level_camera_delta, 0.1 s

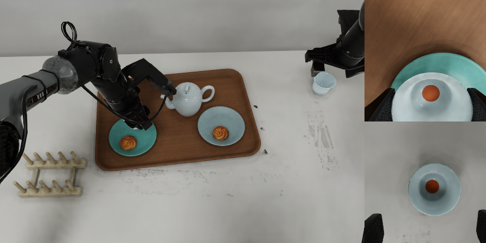R 343 573 523, 1 96 27, 100 0 -5, 75. L -120 611 427, 16 98 15, 66 1 -75, 55. Camera 672, -1 83 56, 100 2 0

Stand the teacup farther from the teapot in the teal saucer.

R505495503500499501501 L503514498499500499495
